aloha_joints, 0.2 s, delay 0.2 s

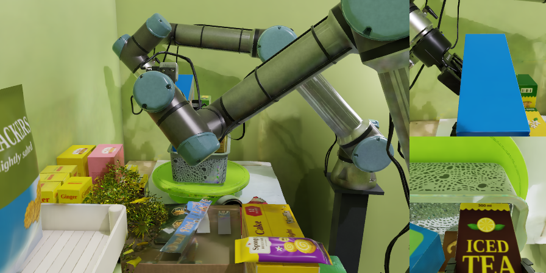R joints 87 -46 40 -43 -94 -184, 587 -223 243, -67 -3 -74, 5 -100 0, 59. L joints 71 -67 104 -174 -153 -140, 567 3 311, 3 -95 -31, -100 -3 0, 51. Camera 388 923 503, 11 -95 -28, -99 -12 1
[1.241, -1.174, 1.823, -3.044, -2.675, -2.448, 0.59, 1.511, -0.803, 0.707, -0.744, -1.637, -3.217, 0.67]

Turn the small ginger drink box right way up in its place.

[1.241, -1.174, 1.823, -3.044, -2.675, -2.449, 0.57, 1.513, -0.798, 0.647, -0.693, -1.641, -3.221, 0.67]
